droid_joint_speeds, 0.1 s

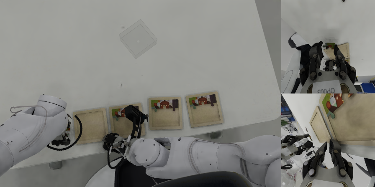R joints -55 -82 -7 -65 57 11 -20, 340 136 16, 43 57 -70, -42 -56 -71, 7. L joints 23 -54 27 -73 -109 43 19, 382 263 37, -2 1 -100, 92 -40 -2, 34. Camera 131 59 1392, 24 -4 -97, -18 -98 0

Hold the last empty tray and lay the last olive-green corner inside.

[0.00, -0.02, 0.00, 0.02, 0.00, 0.00, 0.00, 0.94, -0.03, -0.42, 0.02, 0.36, -1.03, -0.22, 0.48, 0.71]
